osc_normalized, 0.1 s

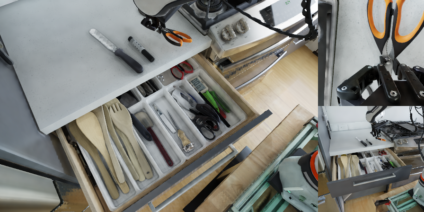R 671 28 41, 2 -22 -98, -11 97 -22, 22. Camera 222 414 574, 35 -29 -89, -64 -77 0

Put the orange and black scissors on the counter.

[0.008, 0.001, -0.016, 0.000, 0.000, 0.000, 1.00]
